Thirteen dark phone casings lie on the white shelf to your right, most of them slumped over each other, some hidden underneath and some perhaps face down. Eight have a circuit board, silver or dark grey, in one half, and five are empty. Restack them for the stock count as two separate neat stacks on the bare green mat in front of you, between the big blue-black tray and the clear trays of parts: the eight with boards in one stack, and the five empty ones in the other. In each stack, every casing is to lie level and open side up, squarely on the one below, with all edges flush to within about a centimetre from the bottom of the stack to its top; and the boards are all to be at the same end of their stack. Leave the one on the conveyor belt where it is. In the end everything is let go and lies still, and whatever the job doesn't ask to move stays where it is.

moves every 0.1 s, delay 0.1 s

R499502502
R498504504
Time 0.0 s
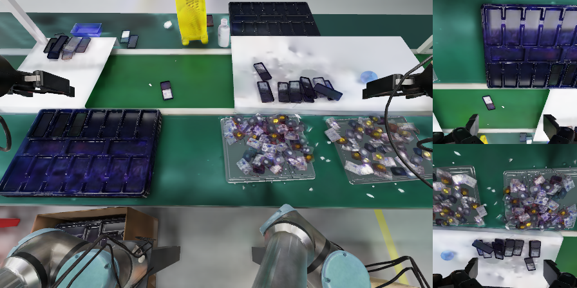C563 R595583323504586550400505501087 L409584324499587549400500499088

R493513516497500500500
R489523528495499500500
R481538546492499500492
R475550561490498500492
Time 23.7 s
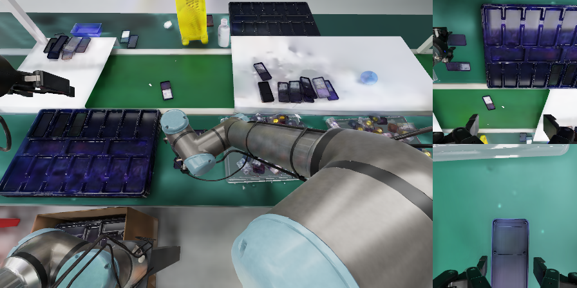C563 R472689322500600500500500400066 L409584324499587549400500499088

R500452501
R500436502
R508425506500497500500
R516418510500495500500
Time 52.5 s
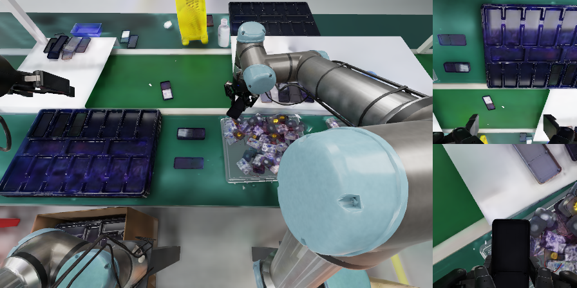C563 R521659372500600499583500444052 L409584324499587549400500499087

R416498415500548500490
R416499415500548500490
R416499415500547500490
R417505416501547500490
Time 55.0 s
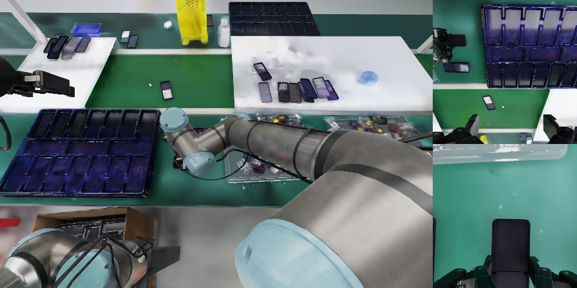C563 R472687322500600500501500400052 L409584324499587549400500499087

R500497500500500500514
R500495500500500500514
R500482500500500500510
R500470500
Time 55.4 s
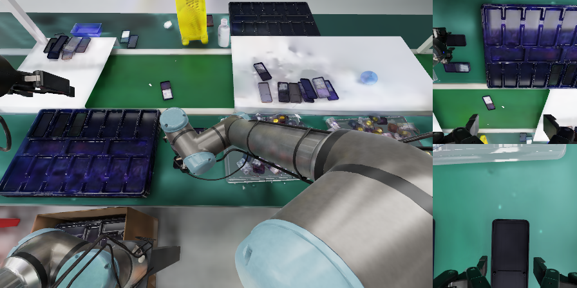C563 R472687322500600500500500400066 L409584324499587549400500499087

R500451501
R500436501
R507427506500502501500
R514421511500504501500
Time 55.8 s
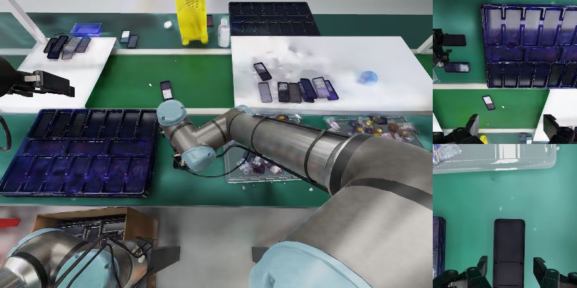C563 R472677322500600499500499400065 L409584324499587549400500499087

R533430525500509502500
R549440537500514502500
R567458550500519503500
R580473559499523503500
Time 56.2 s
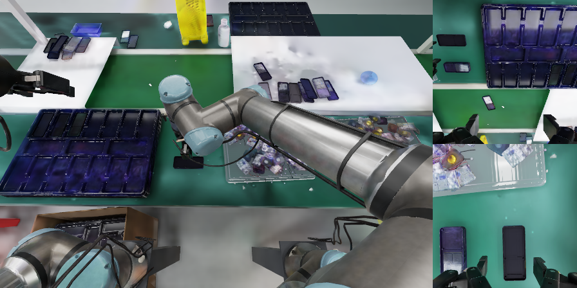C563 R479661327499600499494499400065 L409584324499587549400500499087

R588484565499526504500
R593491568498527504500
R596495570498528504500
R597497570498528504500
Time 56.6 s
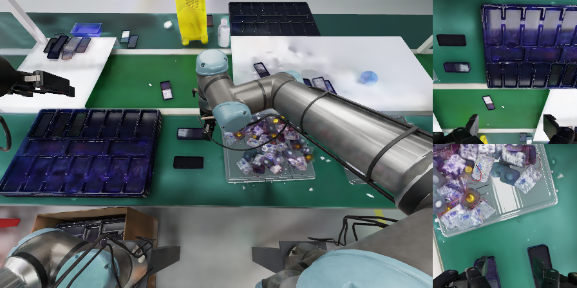C563 R498656343496600499473498404065 L409584324499587549400500499087

R597498571498528504500
R598499571497528504500
R598499571497528504500
R598500571497528504500
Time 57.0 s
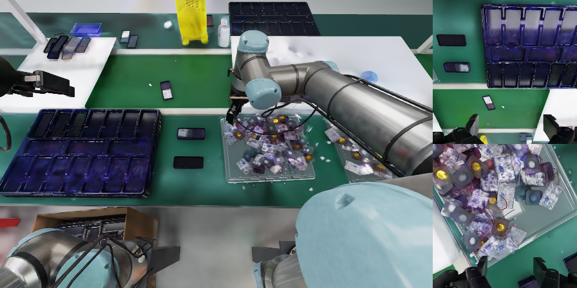C563 R521655360493600498452495413065 L409584324499587549400500499087

R598500571497528503500
R598500571497528503500
R598500571496528503500
R599500571496528504500
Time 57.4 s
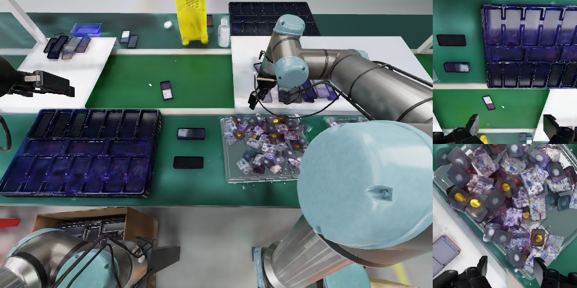C563 R544655377489599498433491426065 L409584324499587549400500499087

R599500571495528504500
R599500571495528504500
R599500571495527503500
R598500571495527503500
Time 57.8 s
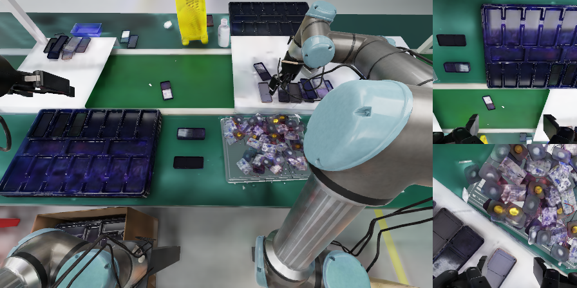C563 R568655394486599497418486444065 L409584324499587549400500499087

R598503570495527503500
R598506570495527503500
R592512565495526503500
R586517561495524503500
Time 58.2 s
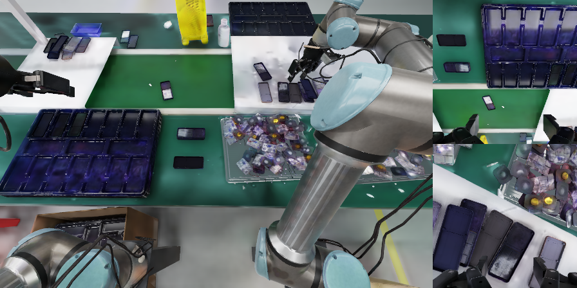C563 R591656412482598496408482465065 L409584324499587549400500499087

R569518548496520502500
R553518537496515502500
R535513523498510501500
R521509514499506501500
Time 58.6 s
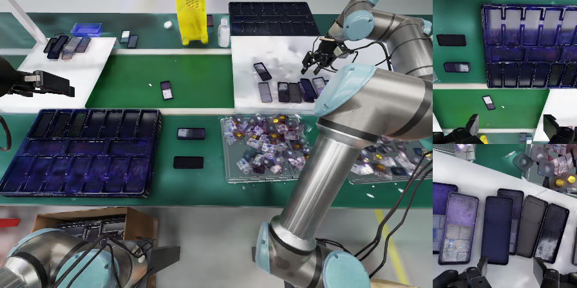C563 R608659425480598496404480482065 L409584324499587549400500499087

R512505507499503501500
R506503504
R504501502
R502501501
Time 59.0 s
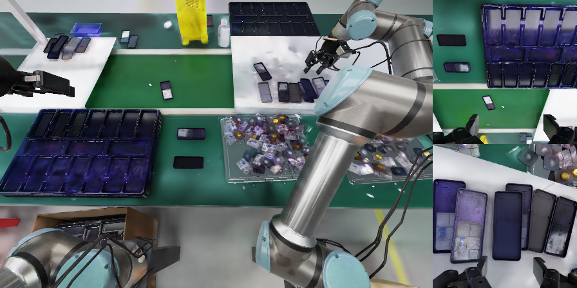C563 R612661427479598496403479486065 L409584324499587549400500499087

hold
hold
hold
hold
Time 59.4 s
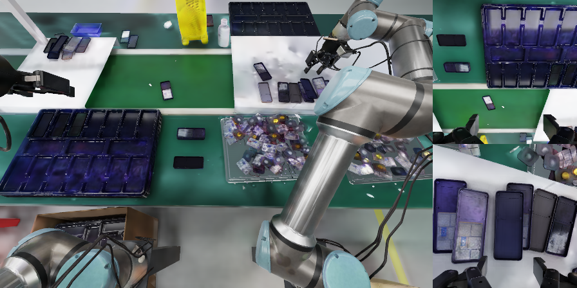C563 R612661427479598495403478486065 L409584324499587549400500499087

hold
R499501498
R499503497501500499500
R497511494
R496517492502501498500
R495524492502501498500
R493529492
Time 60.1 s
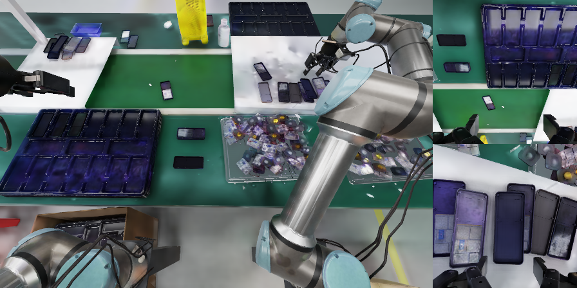C563 R612664426479598496403479486065 L409584324499587549400500499087

R493527494
R494523496
R495516498
R496511499
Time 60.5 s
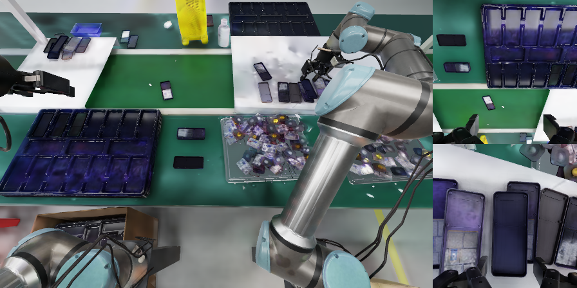C563 R611671424480598497403480486065 L409584324499587549400500499087

R497506500
R498503500
R498502500
hold
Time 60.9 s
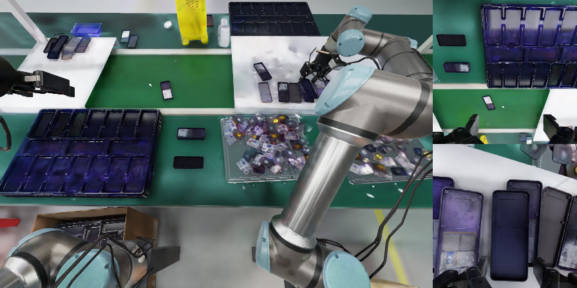C563 R610673424480598497403480486065 L409584324499587549400500499087

hold
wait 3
R500499500501500500460
R501499500501500500460
R501499500501500500460
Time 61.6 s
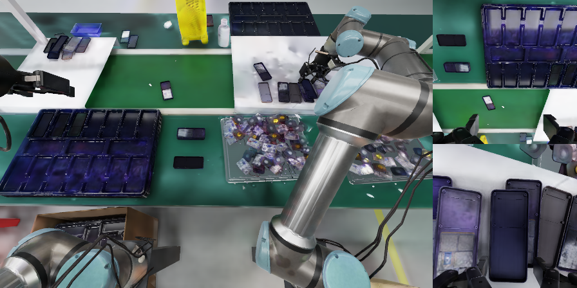C563 R610673424480598497403480486065 L409584324499587549400500499087

R501498500
R501494500500500500460
R501491500500500500460
R501479500500500500460
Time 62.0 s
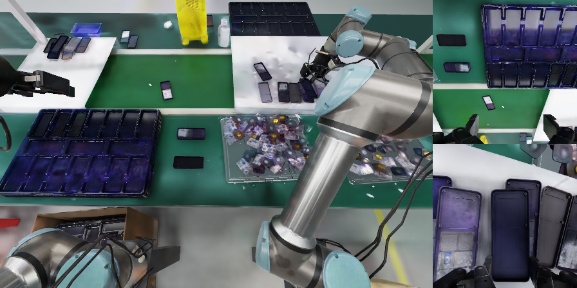C563 R610673424480598498403480486052 L409584324499587549400500499087

R501467500
R495461497500499500490
R490457493500497500490
R473466481501493499490
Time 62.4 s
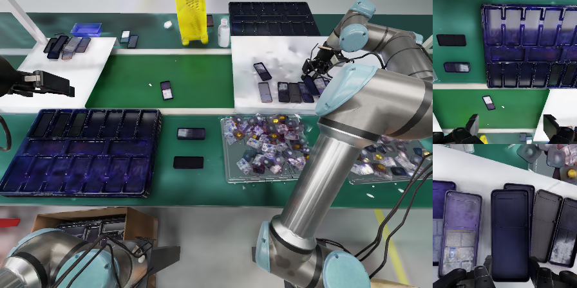C563 R610666424480598498403480486052 L409584324499587549400500499087

R456475471502488498490
R437485457503483498490
R423493447504479497490
R412497440504476497490
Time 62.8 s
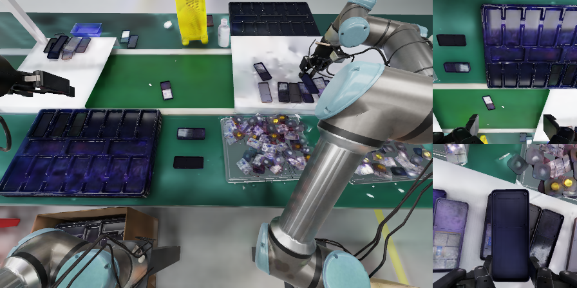C563 R600659418482598498404482477052 L409584324499587549400500499087

R406499435504474497490
R403501433504473497490
R402501432504473497490
R402501431504473496490
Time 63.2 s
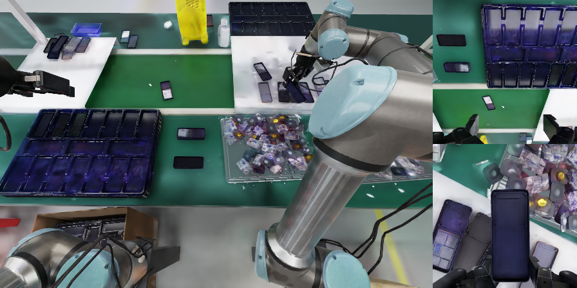C563 R579659403484599498411485457052 L409584324499587549400500499087

R402501431504473496490
R401501431504473496490
R401501431504473496490
R401501431503472497490
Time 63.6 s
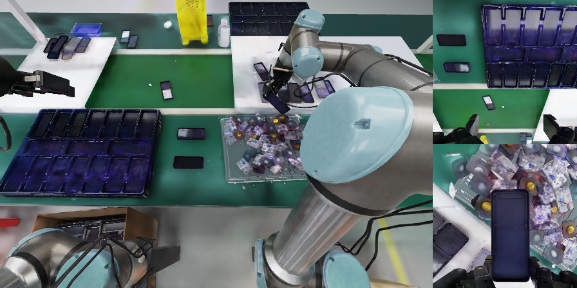C563 R555659387488599499422490438052 L409584324499587549400500499087

R402501431503472497490
R402501431503472497490
R402501431503473496490
R402501431502473496490
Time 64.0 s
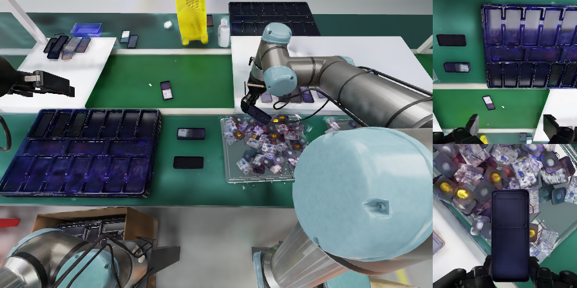C563 R531659370491600499439493421052 L409584324499587549400500499087

R402501431502473496490
R402501431502472496490
R402501431502472496490
R402501431502472496490
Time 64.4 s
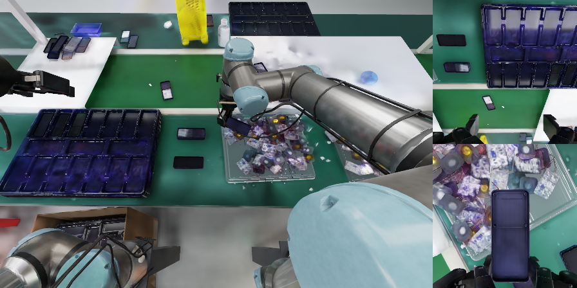C563 R507659354494600499458497409052 L409584324499587549400500499087

R401501431501472496490
R403505432501473496490
R405510434501474496490
R417523442500477497490
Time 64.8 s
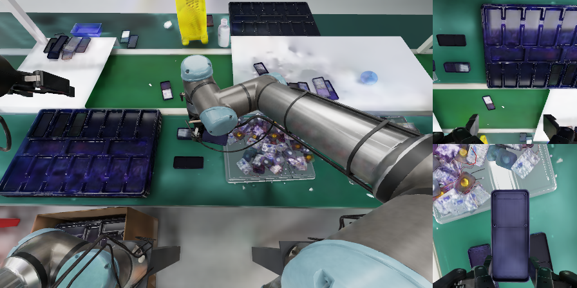C563 R483659338497600500480499402052 L409584324499587549400500499087

R429534450500480497490
R449546464500486498490
R465555476500490498490
R480556486500494499490
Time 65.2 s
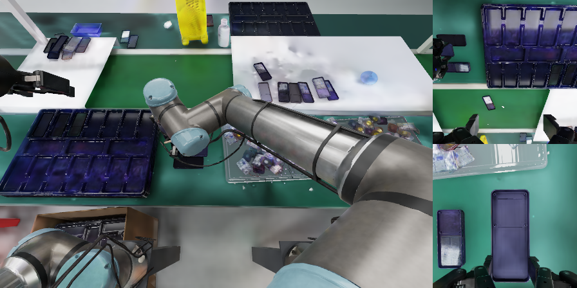C563 R466666325499600500497500400052 L409584324499587549400500499087

R490556492500497499490
R495547495
R498538497
R499528498
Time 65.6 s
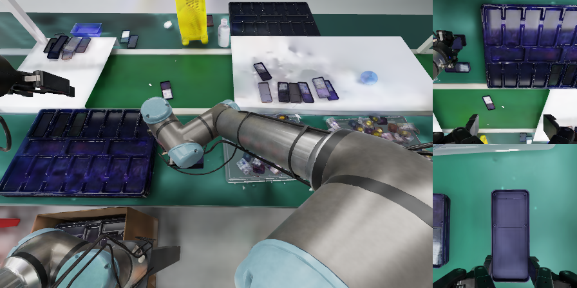C563 R462678323500600500500500400052 L409584324499587549400500499087

R500521499
R500514499
R500510500
R500506500
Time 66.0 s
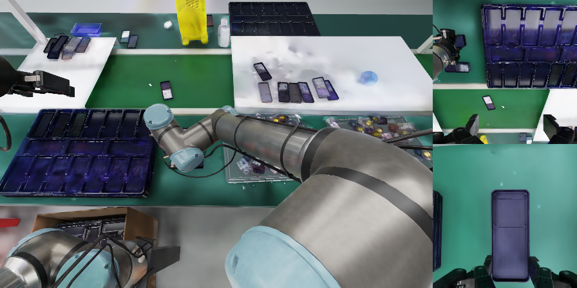C563 R462683323500600500500500400052 L409584324499587549400500499087

R500504500
R500503500
R500503499
R500502499
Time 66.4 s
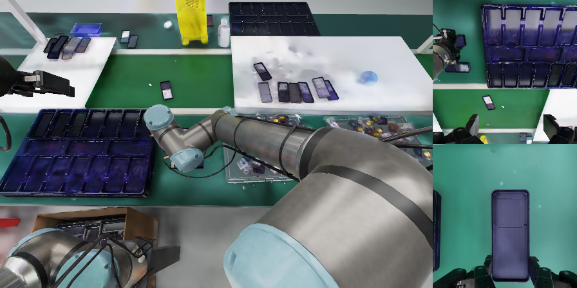C563 R462684323500600500500500400052 L409584324499587549400500499087

hold
hold
hold
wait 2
R500499501500500500528
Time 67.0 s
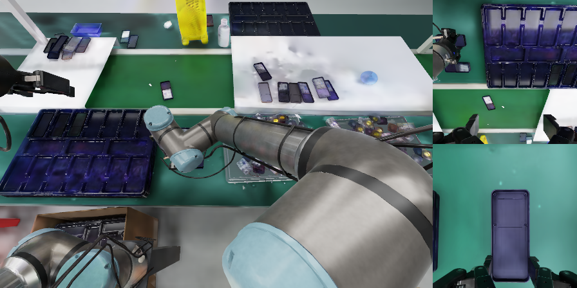C563 R462685322500600500500500400052 L409584324499587549400500499087

R500499501500500500528
R500497501500500500528
R500495501500500500528
R500483500500500500522
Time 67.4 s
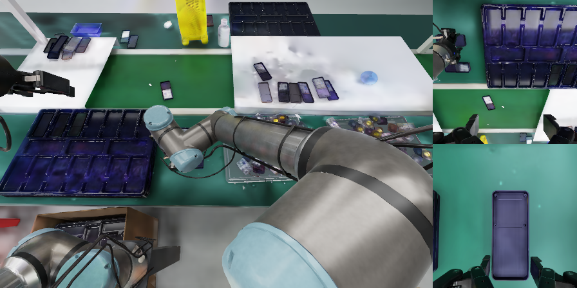C563 R462685322500600500500500400065 L409584324499587549400500499087

R500470500500500500507
R500451501
R501437501
R508429505500502501500
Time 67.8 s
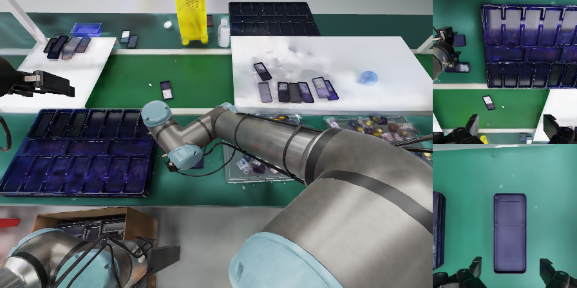C563 R462679322501600500500500400080 L409584324499587549400500499087

R516426510500504501500
R535437522500510502500
R552449533500515502500
R570466545500520503500
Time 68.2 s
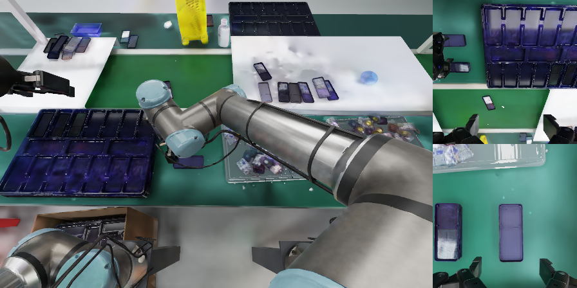C563 R466662325500600499497499400079 L409584324499587549400500499087

R584479553499524503500
R593489557499526503500
R598495560499528503500
R600498562498529503500
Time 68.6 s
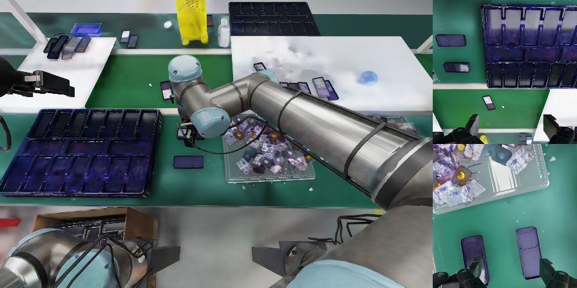C563 R484656337497600499479499402079 L409584324499587549400500499087

R602499563498529503500
R602499563498529503500
R603500563498529503500
R602499563498529503500
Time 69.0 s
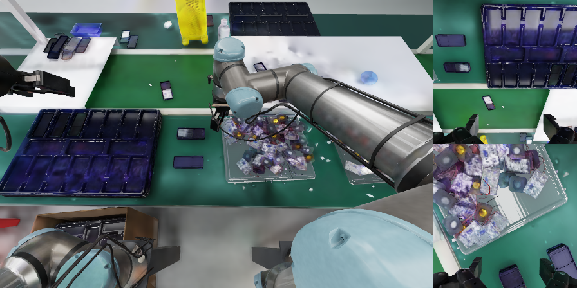C563 R508655352495600499456497410079 L409584324499587549400500499087

R602500564498529503500
R602500564497529503500
R603500564497529504500
R603501564497529504500
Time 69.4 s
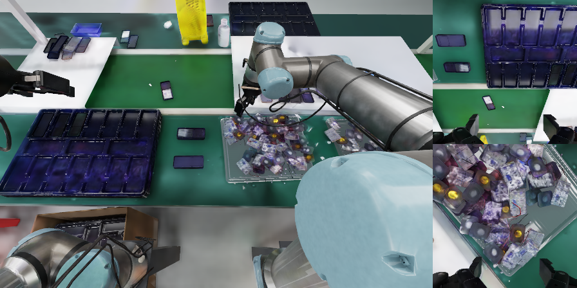C563 R532655368492600498436494423079 L409584324499587549400500499087

R603501564497529503500
R603501564496529503500
R603501564496529503500
R603501563496529503500
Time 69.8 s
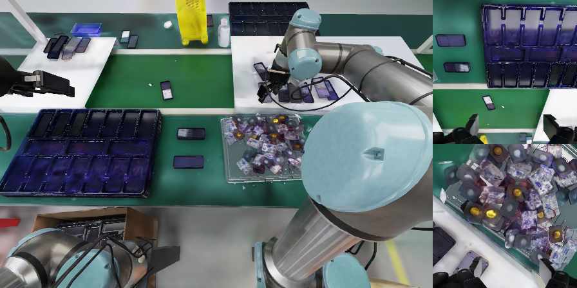C563 R556655384489599498420490441079 L409584324499587549400500499087

R603501563496528503500
R603504563496528503500
R603508563496528503500
R596515559496527503500
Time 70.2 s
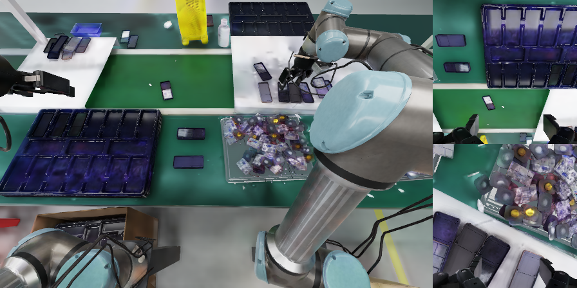C563 R581655399486599498408486462079 L409584324499587549400500499087

R590521555496525503500
R572522544496520502500
R556520533497516502500
R536515521498510501500
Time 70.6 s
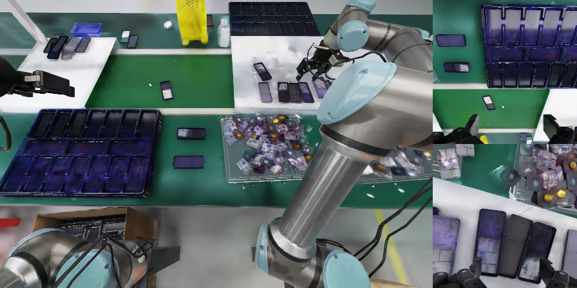C563 R602659413483599497403483482079 L409584324499587549400500499087

R522510512499506501500
R512506506499503500500
R506504503
R503502502
